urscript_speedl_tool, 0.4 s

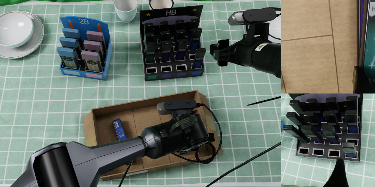R 198 640 392, -32 75 58, 95 22 23, 62. L 96 800 203, 3 99 13, 100 -4 6, 22. Camera 851, -1 92 39, 100 1 0

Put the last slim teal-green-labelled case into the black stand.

speedl(in_tool([0.000, 0.000, 0.000, 0.00, 0.00, 0.00]), a=5) # right
rq_move(93) # right
speedl(in_tool([0.035, -0.045, -0.089, -0.04, 0.34, 0.20]), a=5) # left
rq_move(255) # left
